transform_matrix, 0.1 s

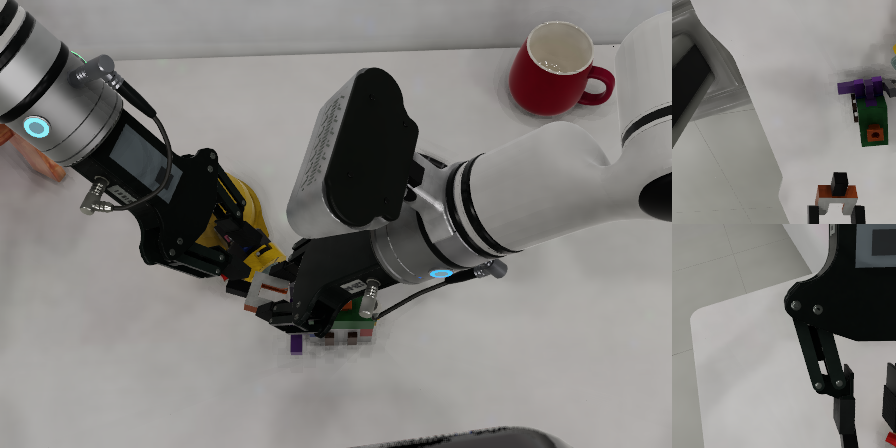R 298 38 239, 12 60 -79, 93 -35 -13, 29. L 317 66 286, -31 -54 -78, 93 -35 -13, 22. Camera 98 21 775, 43 -5 -90, -12 -99 0
right matrix: 0.355 0.927 0.121 0.298 0.720 -0.353 0.598 0.038 0.597 -0.125 -0.792 0.239; gripper: 0.029
left matrix: 0.200 0.929 -0.311 0.317 0.764 -0.347 -0.545 0.066 -0.614 -0.128 -0.779 0.286; gripper: 0.022

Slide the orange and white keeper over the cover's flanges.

right gripper: 0.019
left matrix: 0.204 0.928 -0.311 0.318 0.762 -0.350 -0.544 0.073 -0.614 -0.126 -0.779 0.280
